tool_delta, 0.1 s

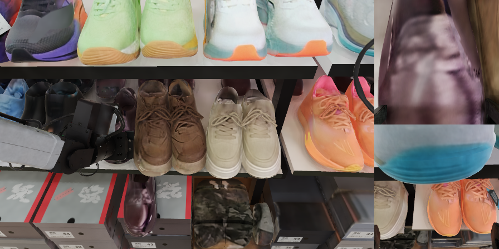R 345 245 339, 2 56 83, 100 1 -3, 98. L -198 499 472, 4 66 75, 100 -1 -4, 80. Camera 546, -1 68 73, 100 2 0

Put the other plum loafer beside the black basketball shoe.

R500500500 L452488440507485500506
